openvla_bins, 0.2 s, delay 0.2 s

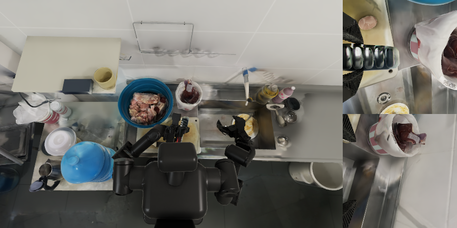R 349 18 1182, -22 -58 79, 96 -27 7, 95. L 85 93 1278, 35 -13 93, 93 19 -32, 48. Camera 1506, 0 -29 -96

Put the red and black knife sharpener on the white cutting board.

128 128 128 128 128 128 255 136 131 138 125 119 128 13
